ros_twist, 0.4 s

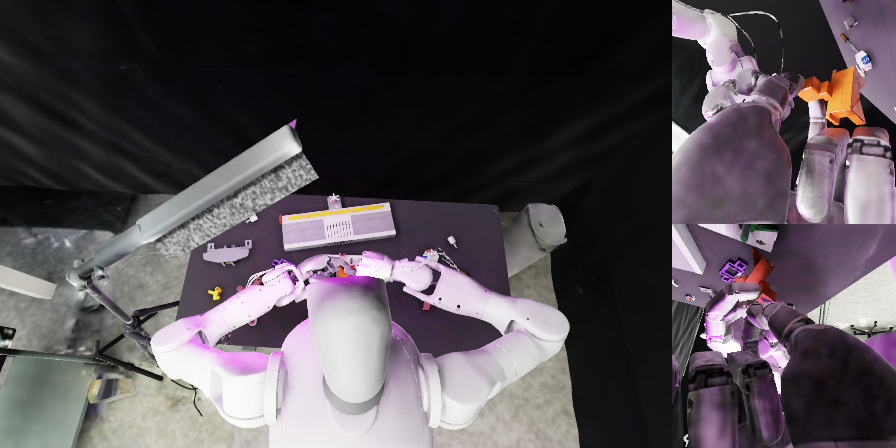R 328 -10 190, 22 46 -86, -39 -77 -51, 0, tips -36 -93 190, -39 -97 191, -26 -79 97, -5 -80 91, 14 -85 82. L 322 4 165, -33 -90 -29, 93 -27 -23, 15, tips -39 90 190, -40 115 191, -22 83 95, -3 85 90, 15 90 78. Camera 7 29 1301, 40 1 -91, 1 -100 -1

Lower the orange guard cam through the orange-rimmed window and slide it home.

right_twist: {linear: {x: 0.001, y: -0.001, z: 0.001}, angular: {x: 0.00, y: 0.01, z: 0.00}}
right_gripper: {position: 0.000}
right_thumb: {thumb_x: 0.000, thumb_y: 0.000, thumb_z: 0.000}
right_index: {index_x: 0.000, index_y: 0.000, index_z: 0.000}
right_middle: {middle_x: 0.000, middle_y: 0.000, middle_z: 0.000}
right_ring: {ring_x: 0.000, ring_y: 0.000, ring_z: 0.000}
right_little: {little_x: 0.000, little_y: 0.000, little_z: 0.000}
left_twist: {linear: {x: 0.000, y: 0.000, z: 0.000}, angular: {x: 0.00, y: 0.00, z: 0.00}}
left_gripper: {position: 0.000}
left_thumb: {thumb_x: 0.000, thumb_y: 0.000, thumb_z: 0.000}
left_index: {index_x: 0.000, index_y: 0.000, index_z: 0.000}
left_middle: {middle_x: 0.000, middle_y: 0.000, middle_z: 0.000}
left_ring: {ring_x: 0.000, ring_y: 0.000, ring_z: 0.000}
left_little: {little_x: 0.000, little_y: 0.000, little_z: 0.000}
